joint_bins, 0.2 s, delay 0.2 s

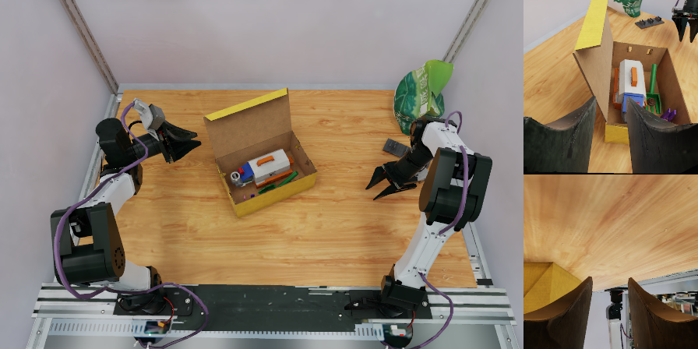R joints -15 115 83 -74 -19 49, 298 -297 64, -18 38 -91, -91 -41 1, 38. L joints 9 85 45 37 72 -2, 367 203 225, 46 -89 -1, -88 -46 10, 29. Camera -162 10 956, 50 2 -87, 1 -100 -1

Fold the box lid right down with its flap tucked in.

128 128 128 128 128 128 108 127 135 130 129 128 125 87
